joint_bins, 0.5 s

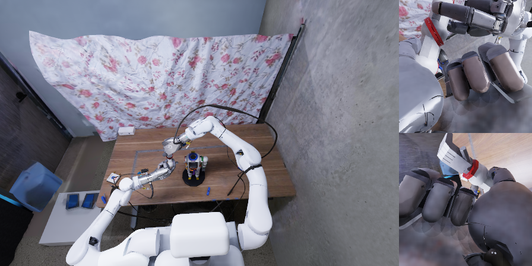R joints 32 -19 -69 -74 -74 67 -15, 521 165 362, 48 30 -82, 32 -93 -16, 25, tips -44 -138 235, -45 -175 240, -20 -140 138, -1 -142 133, 16 -149 128. L joints 82 68 -10 -121 123 12 46, 481 164 323, 97 -21 10, -24 -89 38, 27, tips -84 144 212, -85 186 218, -43 152 124, -25 150 119, -8 162 111. Camera -118 13 1284, 65 -4 -76, -6 -100 1

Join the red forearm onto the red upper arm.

144 122 113 124 145 122 129 122 125 134 130 126 123 129 128 128 128 128 128 128 128 128 128 128 128 128 128 128 129 128 0 128 128 128 128 128 128 128 128 128 128 128 128 128 128 128
